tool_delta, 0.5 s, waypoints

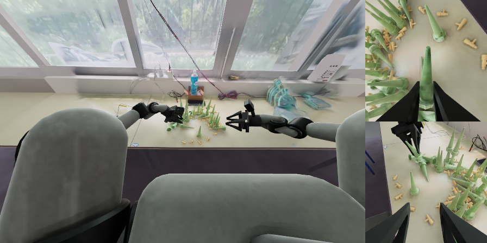R 242 381 379, -86 38 35, 38 0 93, 39. L -6 442 439, 71 70 3, -33 37 -87, 17. Base. Camera 531, 0 71 70, 100 0 0

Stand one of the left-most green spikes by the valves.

R500500500500500500501 L528517528518522460495 B500500500
